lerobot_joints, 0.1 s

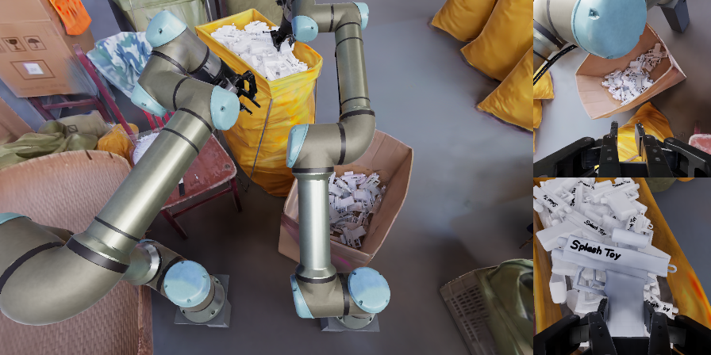R joints 94 -39 14 -91 -82 165, 875 -12 801, 41 17 -90, 38 -93 0, 47. L joints 64 -108 96 -107 -111 -60, 429 82 879, 23 -51 -83, -43 71 -56, 24. Camera -189 7 1419, 57 3 -82, 4 -100 -2
{"right_j1.pos": 94.3, "right_j2.pos": -38.6, "right_j3.pos": 14.2, "right_j4.pos": -90.6, "right_j5.pos": -81.9, "right_j6.pos": 164.7, "right_grip.pos": 54, "left_j1.pos": 64.0, "left_j2.pos": -107.7, "left_j3.pos": 96.5, "left_j4.pos": -106.8, "left_j5.pos": -111.5, "left_j6.pos": -60.4, "left_grip.pos": 27}

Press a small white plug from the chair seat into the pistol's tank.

{"right_j1.pos": 94.2, "right_j2.pos": -38.7, "right_j3.pos": 14.5, "right_j4.pos": -90.7, "right_j5.pos": -81.7, "right_j6.pos": 164.3, "right_grip.pos": 82, "left_j1.pos": 64.0, "left_j2.pos": -107.7, "left_j3.pos": 96.5, "left_j4.pos": -106.8, "left_j5.pos": -111.5, "left_j6.pos": -60.4, "left_grip.pos": 27}
